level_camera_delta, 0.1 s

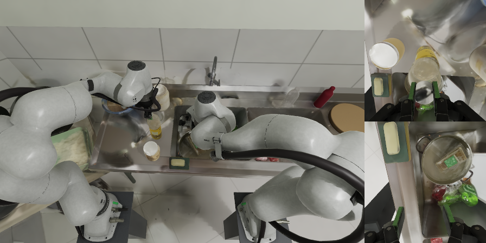R 79 940 476, 1 100 0, 9 0 100, 66. L -186 896 596, 0 100 -1, -5 1 100, 30. Camera 1129, -2 85 53, 100 2 0

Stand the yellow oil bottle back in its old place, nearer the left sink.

R500499499500500500500 L501499503500500500470
